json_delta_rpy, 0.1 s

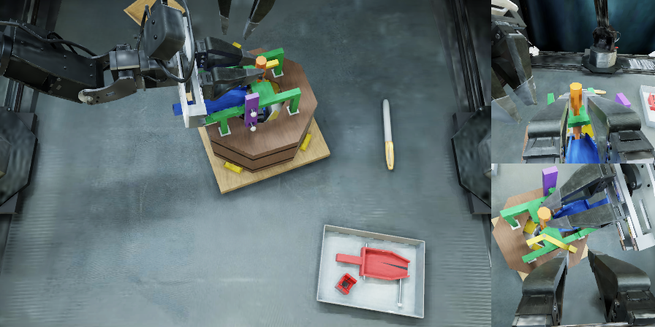R 128 8 221, -58 24 -78, 8 97 23, 23. L 72 -15 210, 19 -97 -12, -98 -19 1, 13. Camera -247 -8 722, 33 1 -94, 0 -100 0

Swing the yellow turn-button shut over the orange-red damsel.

{"right": {"position": {"x": -0.5, "y": 0.0, "z": -0.5}, "grip": 0.39}, "left": {"position": {"x": -0.1, "y": -0.7, "z": 1.1}, "grip": 0.00}}
